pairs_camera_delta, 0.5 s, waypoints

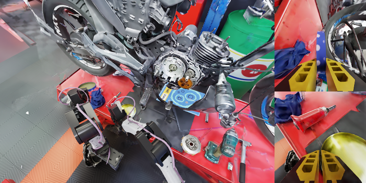R -135 153 927, -22 -12 97, 95 -27 19, 4. L -353 -4 890, -17 -50 85, -7 -85 -52, 17. Camera 838, 0 -63 -78

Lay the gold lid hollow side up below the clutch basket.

R: position x=-6 y=-22 z=-13 rotation rx=+3.4 ry=-1.6 rz=+1.9 grip=-4 | L: position x=+0 y=+0 z=+0 grip=-17
